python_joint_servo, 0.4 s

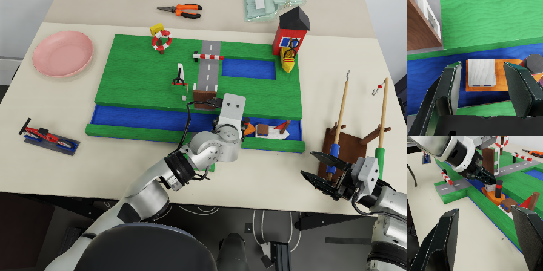R joints -12 -65 1 31 59 -10 82, 276 -249 132, 48 87 -12, 87 -49 -1, 47. L joints -74 -5 -37 43 -69 37 57, 407 -76 59, 74 -9 -67, -13 -99 -1, 40. Camera 79 -37 660, 42 4 -91, 9 -100 0
right.servo_j([-0.211, -1.129, 0.025, 0.546, 1.036, -0.171, 1.438])
right.gripper.move(0.047)
left.servo_j([-1.299, -0.085, -0.651, 0.745, -1.209, 0.649, 0.993])
left.gripper.move(0.040)

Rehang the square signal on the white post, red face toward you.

right.gripper.move(0.048)
left.servo_j([-0.993, 0.146, -0.681, 0.086, -1.182, 0.635, 1.165])
